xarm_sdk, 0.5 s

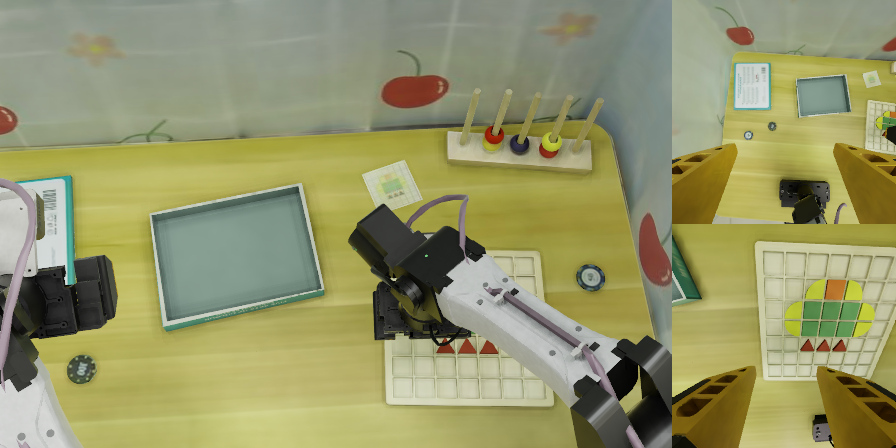R 245 -78 92, 9 -5 -99, -8 -100 4, 59. L 246 316 339, 52 1 -85, 4 -100 1, 94. Camera -55 58 1110, 40 -4 -92, -10 -99 0
right.set_servo_cartesian([245.2, -78.2, 91.7, 177.4, -5.5, -4.2])
right.set_gripper_position(534)
left.set_servo_cartesian([245.6, 316.5, 338.6, 179.1, -31.2, 2.7])
left.set_gripper_position(850)

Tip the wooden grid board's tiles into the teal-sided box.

right.set_servo_cartesian([241.2, -62.0, 65.0, 177.7, -1.2, -5.9])
right.set_gripper_position(528)
left.set_servo_cartesian([243.6, 314.5, 354.9, 179.8, -34.6, 0.9])
